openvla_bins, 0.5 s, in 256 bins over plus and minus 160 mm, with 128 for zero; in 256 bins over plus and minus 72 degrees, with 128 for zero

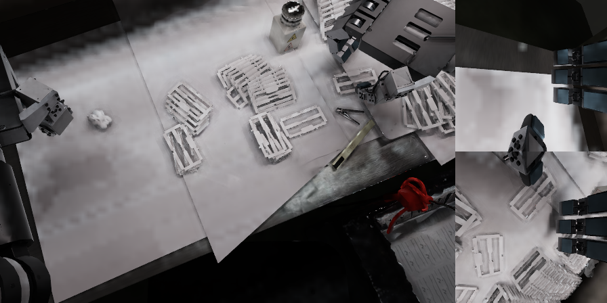R 256 -157 575, 19 17 97, 20 96 -20, 58, tips -111 -60 135, -120 -125 135, -94 -143 136, -71 -162 129. L -313 -61 464, -17 37 91, -90 -44 1, 43, tips -109 64 133, -109 113 132, -84 131 132, -61 150 125. Camera 547, 0 -29 -96

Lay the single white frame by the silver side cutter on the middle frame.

122 131 127 129 129 125 127 128 128 128 128 128 128 128 128 128 128 128 128 128 128 128 128 128 128 94 128 128 128 128 128 128 128 128 128 128 128 128
